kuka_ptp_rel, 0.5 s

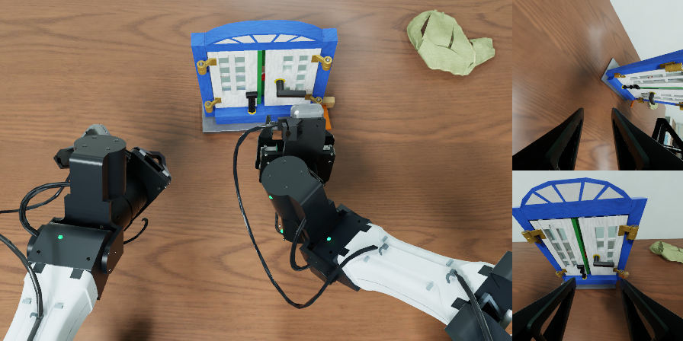R joints 47 96 43 29 40 20, 375 -14 175, 95 6 -30, 4 -100 -7, 58. L joints -9 62 38 -23 4 -54, 308 194 163, 67 -17 -73, 46 -67 58, 36. Camera 34 36 901, 34 0 -94, 0 -100 0

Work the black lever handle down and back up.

R: PTP_REL {A1 2.14, A2 -3.00, A3 -1.56, A4 -2.37, A5 1.98, A6 1.20}
R: GRIP(58.4)
L: GRIP(36.4)
